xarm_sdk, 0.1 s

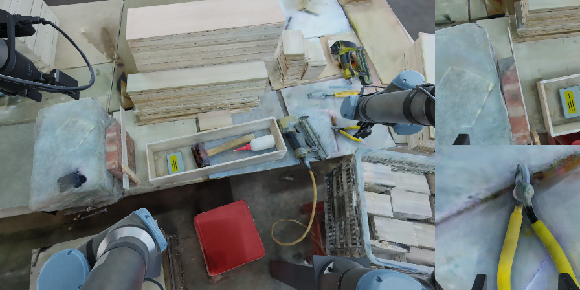R 579 -547 65, 0 0 -100, 92 -39 0, 58. L 387 418 500, 26 2 -96, 10 -99 0, 87. Camera 72 4 938, 42 5 -90, 6 -100 -3
right.set_servo_cartesian([578.8, -546.7, 65.4, 179.8, -0.1, 67.4])
right.set_gripper_position(564)
left.set_servo_cartesian([386.9, 417.5, 500.4, 179.8, -15.3, 5.9])
left.set_gripper_position(848)

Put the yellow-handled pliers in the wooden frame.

right.set_servo_cartesian([583.2, -542.2, 64.4, 180.2, 0.1, 70.0])
right.set_gripper_position(567)
left.set_servo_cartesian([386.9, 417.3, 500.5, 179.8, -15.3, 5.9])
left.set_gripper_position(850)
